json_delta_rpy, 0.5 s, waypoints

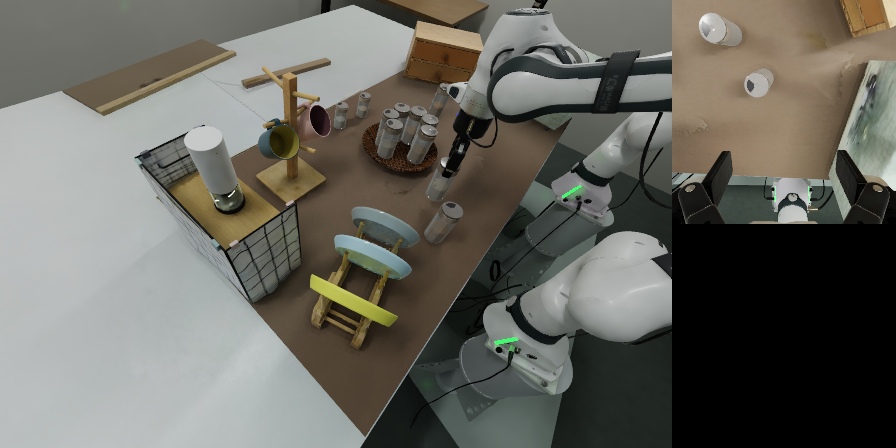R 508 -345 372, -2 3 -100, 4 -100 -3, 88. L 393 281 151, -6 1 -100, 28 -96 -3, 57. Camera 298 928 619, 32 -49 -81, -74 -66 11

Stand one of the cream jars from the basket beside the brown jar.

{"left": {"position": {"x": -70.0, "y": 19.5, "z": -25.5}, "rotation": {"roll": -0.5, "pitch": -3.6, "yaw": 26.2}, "grip": 0.20}}
